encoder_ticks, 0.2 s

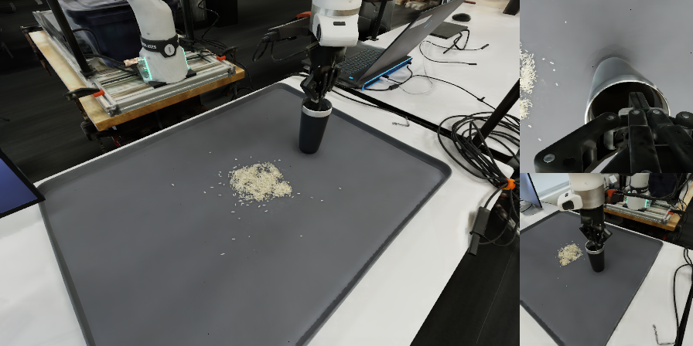R joints 4 22 7 -114 -1 136 10, 596 121 132, -2 3 -100, -4 100 3, 1. Camera 921 -353 463, -52 46 -72, 65 76 2
2094,2299,2129,752,2032,3597,2163,1

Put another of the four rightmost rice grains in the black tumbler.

2103,2303,2115,755,2004,3601,2184,0
